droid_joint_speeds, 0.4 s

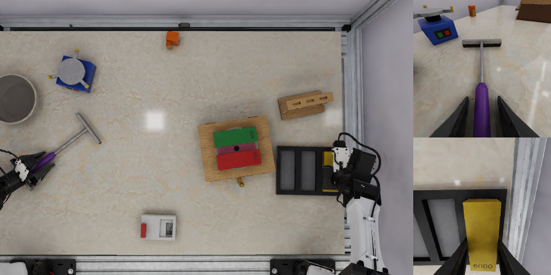R joints -17 96 56 -40 -2 -15, 303 -487 34, 17 -1 -99, -3 -100 1, 44. L joints 24 108 38 4 59 63, 340 394 13, 54 -70 -47, -79 -61 0, 46. Camera 355 -94 1230, 5 -1 -100, 0 -100 1

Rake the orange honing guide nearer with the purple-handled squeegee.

[-0.01, 0.01, 0.02, -0.02, -0.02, 0.00, 1.00, 0.00, 0.00, 0.01, -0.02, 0.00, 0.01, 1.00]
